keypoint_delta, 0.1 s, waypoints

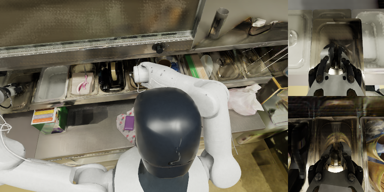R -21 752 682, -11 64 76, 99 0 14, 18. L -673 733 522, -9 66 75, 99 -1 13, 10. Camera 1017, 0 84 54, 100 0 0

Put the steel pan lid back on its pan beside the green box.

R500480470459500494541500506 L551491509489498501507498503
